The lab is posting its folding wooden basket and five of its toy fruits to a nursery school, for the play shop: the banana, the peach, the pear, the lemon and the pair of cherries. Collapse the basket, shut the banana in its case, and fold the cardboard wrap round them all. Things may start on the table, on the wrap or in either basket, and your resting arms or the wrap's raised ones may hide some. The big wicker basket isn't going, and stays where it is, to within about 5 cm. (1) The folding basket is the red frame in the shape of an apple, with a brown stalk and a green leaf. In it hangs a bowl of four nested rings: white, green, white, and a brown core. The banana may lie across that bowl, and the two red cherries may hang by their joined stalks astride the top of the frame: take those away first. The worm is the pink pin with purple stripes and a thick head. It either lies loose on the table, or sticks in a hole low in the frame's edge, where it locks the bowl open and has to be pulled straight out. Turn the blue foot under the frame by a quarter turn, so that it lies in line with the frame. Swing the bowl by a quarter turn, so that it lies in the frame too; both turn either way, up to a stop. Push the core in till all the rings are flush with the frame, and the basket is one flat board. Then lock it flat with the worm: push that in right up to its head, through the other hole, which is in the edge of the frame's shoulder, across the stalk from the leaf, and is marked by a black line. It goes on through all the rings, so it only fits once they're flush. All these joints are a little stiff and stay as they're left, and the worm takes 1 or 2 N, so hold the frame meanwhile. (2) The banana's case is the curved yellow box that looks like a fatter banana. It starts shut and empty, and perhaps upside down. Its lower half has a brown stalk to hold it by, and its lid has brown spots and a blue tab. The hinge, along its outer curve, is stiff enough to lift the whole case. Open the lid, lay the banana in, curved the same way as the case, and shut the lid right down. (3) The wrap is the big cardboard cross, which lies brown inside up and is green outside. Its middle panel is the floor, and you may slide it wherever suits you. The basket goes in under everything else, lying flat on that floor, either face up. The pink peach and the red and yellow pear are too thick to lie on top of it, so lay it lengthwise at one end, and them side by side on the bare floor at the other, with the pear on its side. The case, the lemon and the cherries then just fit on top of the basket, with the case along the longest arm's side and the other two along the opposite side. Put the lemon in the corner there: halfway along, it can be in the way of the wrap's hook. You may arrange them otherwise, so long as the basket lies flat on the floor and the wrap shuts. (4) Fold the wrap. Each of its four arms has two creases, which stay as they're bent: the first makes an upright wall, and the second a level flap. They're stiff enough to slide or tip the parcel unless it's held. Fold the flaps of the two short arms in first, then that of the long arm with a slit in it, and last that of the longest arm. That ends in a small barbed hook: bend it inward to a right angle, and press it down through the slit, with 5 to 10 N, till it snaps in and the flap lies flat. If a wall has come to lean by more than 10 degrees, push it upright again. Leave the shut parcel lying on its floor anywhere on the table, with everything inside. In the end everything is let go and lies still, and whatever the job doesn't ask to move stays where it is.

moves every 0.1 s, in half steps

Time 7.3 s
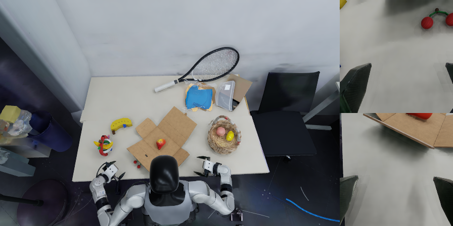C559 R540786329414540532529485595082e570755272 L429784326547557567569523431082e431752257

R496500506508504492500 L478478505500490498500
R493498514517506485500 L457458510500478494500
R489496515521506481500 L447446511500474492500
R491494518523508479500 L445440515502472492500
R489494517525508477500 L443438517502470492500
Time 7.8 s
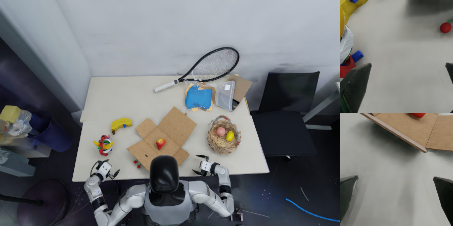C559 R539786332420544542532471590082e569755270 L420776328539556573579520442082e429749257

R491496516523508479500 L447444515500472492500
R489494515523506477500 L449442519500470492491
R489494515526508473500 L447438523502466492491
R489494511521506477500 L453448519502470492495
R487494511521506475488 L457446524503470490488
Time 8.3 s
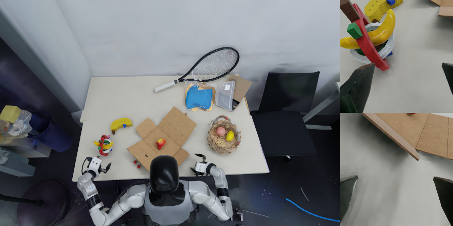C559 R536785335431548554531452582080e567756266 L410765333526555580591515461071e426744260

R485492511524506471488 L454442531503466488488
R488494507519506475493 L462454526503472490493
R486494507520504473489 L466458534503470488485
R480494507522504469490 L465456548505466486486
R482494503517502477494 L476466537503474488493
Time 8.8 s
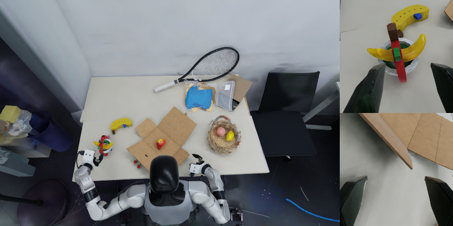C559 R534784337444552565523434572062e564757262 L403755341512551585598508481049e422740266

R484494501517502477489 L486488541501476486495
R484496499517502475490 L491500552501476484500
R482496499517502477494 L497500554501480486500
R478494497520500473490 L496508526496488492500
R476494495522500469490 L498508508496494498500
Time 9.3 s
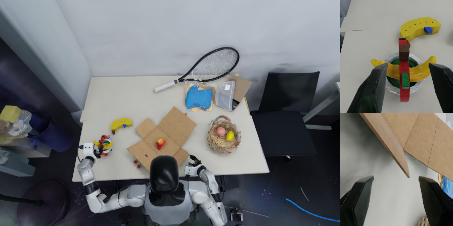C559 R531783338455552573512423562046e560758259 L401754350505550586600499495045e420740273

R474492493522500465487
R474492493522498463491 L498496502
R475490491524496463490 L500494502
R475492489524494463493 L500494502
R475492485522492465494 L500494502
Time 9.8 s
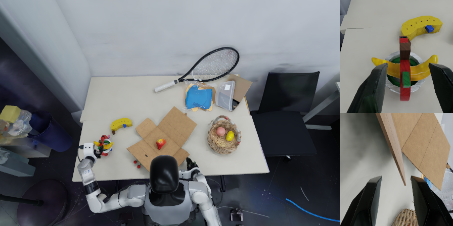C559 R528783336470550581490414550029e554758254 L401754350504551586600499496044e420740273

R475492485520492469500 L498494502
R477490487515492477500 L498496502
R477490489515492479500
R479490487515492479500
R479492485515492477500
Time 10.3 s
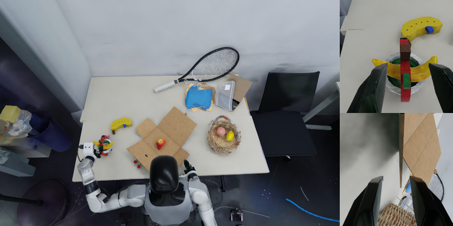C559 R526783333477547585470413540028e550756250 L401754350504551586600500496044e420740273

R480492491513494487500
R482490495508494494500
R486492497
R488496495
R488496495
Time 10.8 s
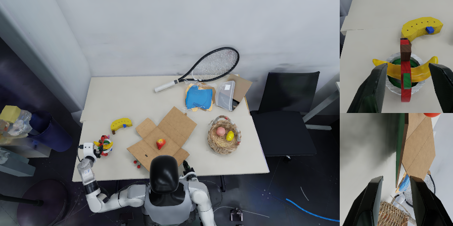C559 R525783333477545586464414535028e548756249 L401754350504550586600500496044e420740273

R490496497
R492496498
R494496500
R496496500
hold
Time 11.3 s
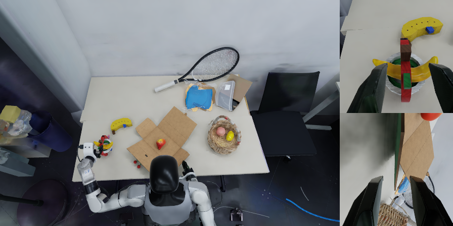C559 R524782332476544586464413535028e548756249 L401754350504550586600500496044e420740274

hold
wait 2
R497506514 L501510518
R492512528 L500522538
R490520537 L499534546
R490526535498502502500 L500544542
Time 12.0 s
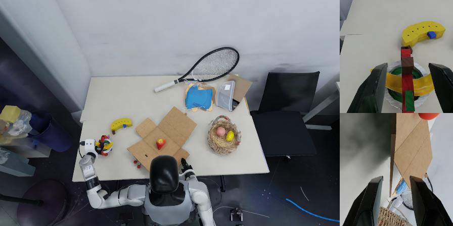C559 R522783337475543587465412533028e547760253 L401756357504549587600500495044e420740278

R495520522498502502473 L500536528
R500514508496500500473 L501528518
R502508502496500500486 L500518506498498500460
R502504502 L500508504500500500460
L500504500500500500471
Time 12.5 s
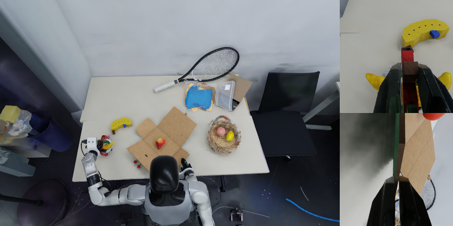C559 R522785339476544587465413534003e547762255 L401760360504549587600499496014e420741281

L500504500500500500487
L500504500500500502487
L502504500500500500487
L502504500
L502504500
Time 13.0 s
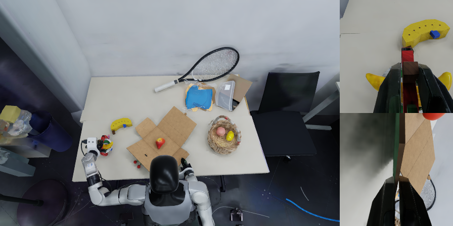C559 R521785339475544586466412534003e547763256 L401760360504549587600500496014e420741281

R503500512500490498499
R506500526502480498499
R506502532500474500499 L502480498
R508502533500474502499 L502456498
R508500533498476502499 L520448505
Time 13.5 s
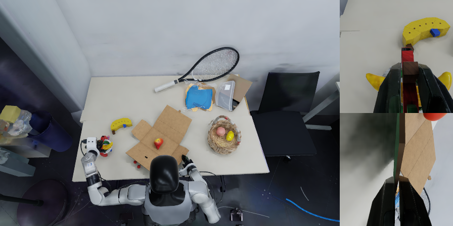C559 R522786345462544582460413528003e556764264 L401758359503552586600499497014e420740281

R510500533498474502499 L537444516
R510500533500474502499e551486557 L557452523
R512500535500474502499 L561458524
R512500535500476502499 L565458522
R512498537500476502499 L565464520500506500490
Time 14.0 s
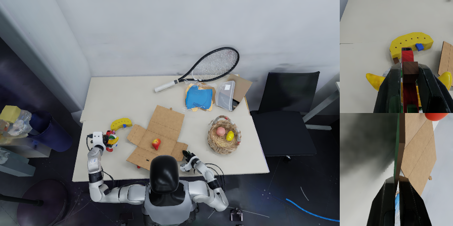C559 R523786352445544571455413519003e566761278 L413749364504550587600500496014e420739285

R514498537500476500499 L567470518500508500490
R516496537500476500499 L565470518500508500490
R516496537500476502499 L565470516500510500490
R514496537500474502499 L565472516500512500490
R514498537500474502499 L565476514498512500490
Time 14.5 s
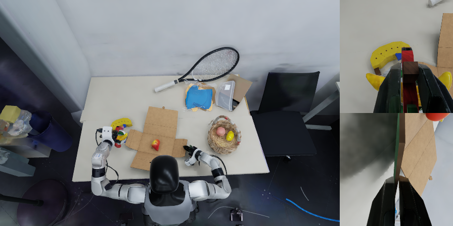C559 R524786359432544558452413509003e570757292 L427743368510550586599500489014e421737292

R514496537502474502499 L565474516500512500490
R516498535502476500499 L567478516500516500490
R518498535502478498499 L567484516498516500490
R520498533500478498499 L567488514498518500490
R520498533500480498499 L569492514498520498490e508484527
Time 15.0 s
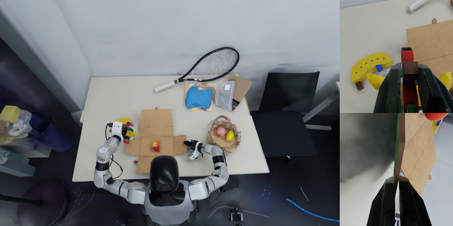C559 R525786366421543543452413498003e568752307 L442739372520550584597501476014e422735300

R521498521500488498499 L567500514498522500490e509488523
R517498511 L569502516500524498490
R512498507500502498531 L567510516502526498490
R510492509502502498531 L565516516504526498490
R507486512504504500521 L557520515504526500490
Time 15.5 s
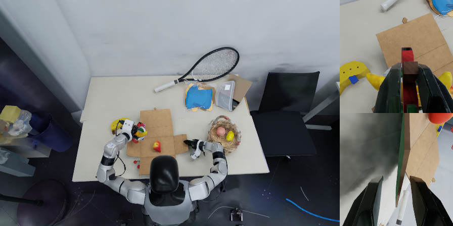C559 R526788367419545538450413498029e567749311 L457744374537552577591499458014e425736305

R507484514506504502505 L555522515506528500490
R530470502506502502500 L545528515506526500490
R553460487 L543532513508526500490
R545466481 L529522510506518500490
R513450483493500514500 L514502509506510500490
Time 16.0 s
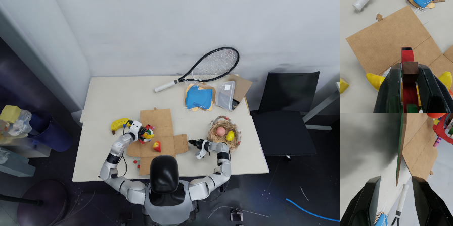C559 R534783365420545540450413498032e570746309 L467753376550552569582499442014e427739307

R493428490489502523500 L504488506506504498490
R492436494489502521500 L500484506506500498490
R488440497491502521500 L500480506506500498490
R486444499489504519500 L500482506506500498490
R486442499487504519500 L500482506
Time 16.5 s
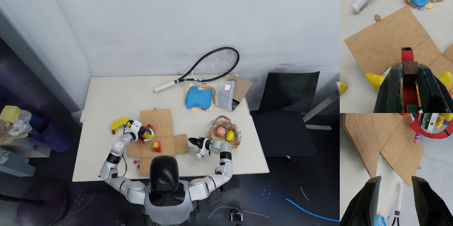C559 R532772364415537537463408508032e572744309 L467752376551552569581499441014e427739307

R484442499489504519500 L498486506
R486450499487506519500 L498488504
R482454497485504517500 L500492502
R480456497483504517500e510478495 L500494502
R478456497481506517500
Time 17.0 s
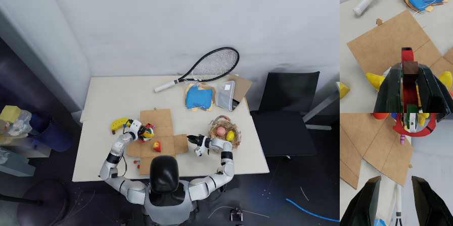C559 R529763363413532536473406519032e573741308 L467751377551550570581500441014e427739307

R472454496477508519507
R466454496473508522507
R462456494467512522511
R458458494461514522508
R454466491459516520512
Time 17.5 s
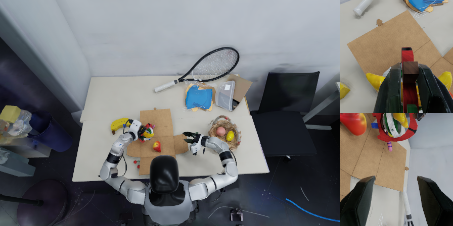C559 R521754362411529536488410542047e576735306 L467751377551550570581500441014e427739307

R454474493457516518508
R456484493457518514511
R456490493455520511507
R458498496457522510510
R458504496457522510507
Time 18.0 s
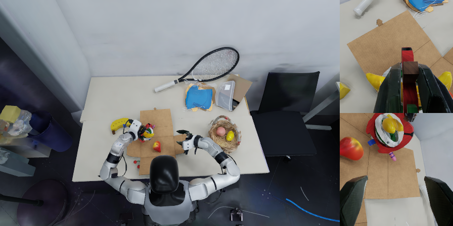C559 R511751360414533539503428569063e577731306 L467751377551550570581500441014e427739307

R462512496457524508510
R462516496458524506507
R462524494458526504509
R464530494460526504506
R468536494460528502508
